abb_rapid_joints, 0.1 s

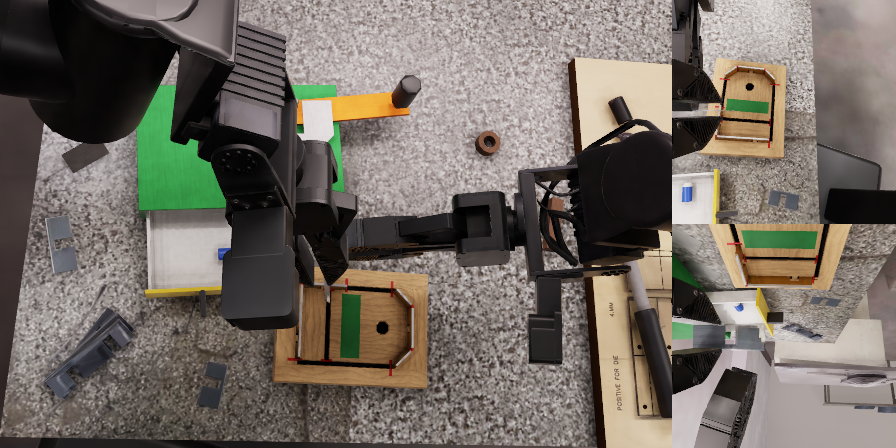R joints -67 -35 91 -64 77 -62 -44, 346 -25 103, -32 88 -35, -12 33 94, 22. L joints -88 43 -106 -117 0 -2 -53, 309 -11 142, -14 -40 -90, -33 88 -34, 12. Camera 142 55 866, 28 -9 -96, 30 -94 18
T_ROB_R: MoveAbsJ [-67.4,-34.8,90.8,-64.3,77.4,-62.1,-44.4], vmax, fine, tool0;
T_ROB_R: g_MoveTo 21.7;
T_ROB_L: MoveAbsJ [-87.6,42.9,-106.4,-117.3,-0.3,-1.9,-53.4], vmax, fine, tool0;
T_ROB_L: g_MoveTo 11.8;

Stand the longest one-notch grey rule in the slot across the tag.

T_ROB_R: MoveAbsJ [-67.5,-34.6,90.7,-64.3,77.3,-62.1,-44.5], vmax, fine, tool0;
T_ROB_R: g_MoveTo 11.1;
T_ROB_L: MoveAbsJ [-86.9,42.2,-106.9,-116.7,-0.9,-1.6,-52.9], vmax, fine, tool0;
T_ROB_L: g_MoveTo 13.0;
